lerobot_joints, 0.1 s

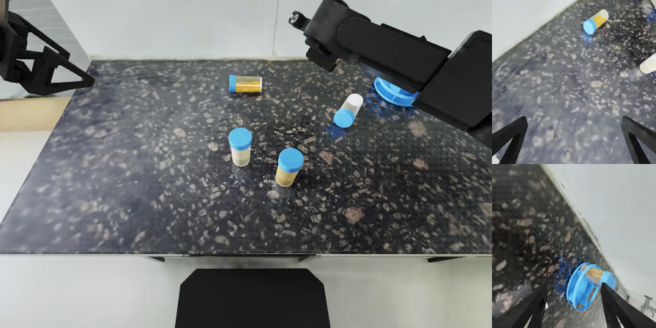R joints -64 24 72 -76 -17 -3 86, 729 -197 134, 60 -46 -65, 44 -49 75, 56. L joints 30 -54 -9 97 75 -30 -78, 560 329 211, 46 -48 -75, -71 -70 1, 99. Torso joints 60. Base. Camera 219 25 458, 50 0 -87, 0 -100 0
{"right_j1.pos": -64.2, "right_j2.pos": 24.5, "right_j3.pos": 71.7, "right_j4.pos": -75.7, "right_j5.pos": -16.7, "right_j6.pos": -2.8, "right_j7.pos": 86.3, "right_grip.pos": 56, "left_j1.pos": 29.5, "left_j2.pos": -54.3, "left_j3.pos": -9.4, "left_j4.pos": 96.6, "left_j5.pos": 75.5, "left_j6.pos": -29.6, "left_j7.pos": -77.9, "left_grip.pos": 99, "t1.pos": 60.0, "forward.pos": 0.0, "left.pos": 0.0, "turn_left.pos": 0.0}

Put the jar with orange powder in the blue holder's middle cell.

{"right_j1.pos": -69.7, "right_j2.pos": 20.3, "right_j3.pos": 78.7, "right_j4.pos": -71.5, "right_j5.pos": -30.0, "right_j6.pos": 4.7, "right_j7.pos": 88.8, "right_grip.pos": 57, "left_j1.pos": 29.5, "left_j2.pos": -54.3, "left_j3.pos": -9.4, "left_j4.pos": 96.6, "left_j5.pos": 75.5, "left_j6.pos": -29.6, "left_j7.pos": -77.9, "left_grip.pos": 99, "t1.pos": 60.0, "forward.pos": 0.0, "left.pos": 0.0, "turn_left.pos": 0.0}
